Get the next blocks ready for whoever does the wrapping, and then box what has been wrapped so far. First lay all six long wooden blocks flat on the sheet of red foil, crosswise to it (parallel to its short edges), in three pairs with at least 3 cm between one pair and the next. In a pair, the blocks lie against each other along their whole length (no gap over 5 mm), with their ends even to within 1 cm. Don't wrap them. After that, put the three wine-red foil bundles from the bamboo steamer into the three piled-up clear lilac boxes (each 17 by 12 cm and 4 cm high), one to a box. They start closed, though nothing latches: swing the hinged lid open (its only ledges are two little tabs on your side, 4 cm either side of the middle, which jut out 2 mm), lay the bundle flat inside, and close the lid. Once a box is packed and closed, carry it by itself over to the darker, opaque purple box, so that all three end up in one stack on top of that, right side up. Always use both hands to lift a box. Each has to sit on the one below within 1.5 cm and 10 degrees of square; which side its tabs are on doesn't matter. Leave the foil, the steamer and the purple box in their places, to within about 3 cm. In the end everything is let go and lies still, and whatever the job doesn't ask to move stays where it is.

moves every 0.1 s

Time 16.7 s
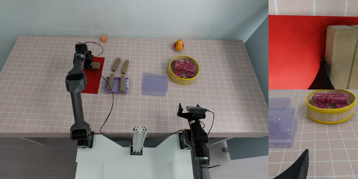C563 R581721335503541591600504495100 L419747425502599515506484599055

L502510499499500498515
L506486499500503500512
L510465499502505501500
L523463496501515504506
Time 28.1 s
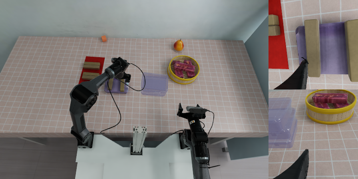C563 R581721335503541591600504495100 L474722380483596520597520485099

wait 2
L497513503
L494526506500499501500
L495534508
L498534511
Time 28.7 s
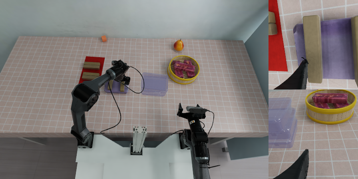C563 R581721335503541591600504495100 L473729380480596518596523484099

L495520511503499498500
L491506510504499498500
L486500508503499498500
L485497507502499497500
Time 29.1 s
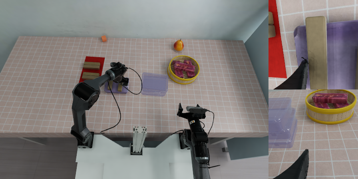C563 R581721335503541591600504495100 L469735381480596518596523485099

L489501507501500488500
L493506507500500480500
L498507505500500479500
L502505505502499483500
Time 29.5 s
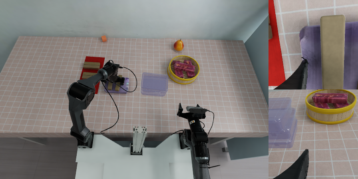C563 R581721335503541591600504495100 L465738382493599515598509485099

L504500505503499490460
L504496505503499494460
L505495504502500496460
L506496504502500497476
